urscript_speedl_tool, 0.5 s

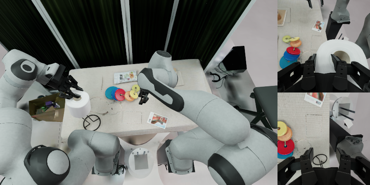R 11 821 382, -30 92 -25, 6 -24 -97, 49. L -327 729 375, 65 75 -15, -7 -14 -99, 32. Camera 1130, 0 89 46, 100 0 0

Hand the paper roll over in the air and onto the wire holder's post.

speedl(in_tool([0.093, 0.008, 0.093, -0.20, 0.22, -0.03]), a=5) # right
rq_move(75) # right
speedl(in_tool([-0.013, -0.002, 0.015, 0.00, 0.00, 0.00]), a=5) # left
rq_move(255) # left
